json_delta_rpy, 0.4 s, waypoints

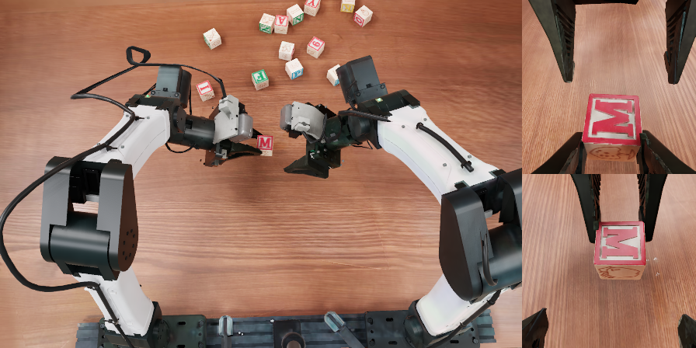R 331 -24 127, 1 73 -68, 99 -10 -9, 81. L 341 45 128, -6 -90 -44, -100 5 2, 29. Camera 30 19 905, 31 2 -95, -2 -100 -3

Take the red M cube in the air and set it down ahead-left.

{"right": {"position": {"x": -1.2, "y": -53.7, "z": 33.9}, "rotation": {"roll": 1.8, "pitch": -3.9, "yaw": 1.2}, "grip": 0.90}, "left": {"position": {"x": 1.3, "y": 71.6, "z": -0.1}, "rotation": {"roll": -0.5, "pitch": -0.5, "yaw": 8.6}, "grip": 0.00}}
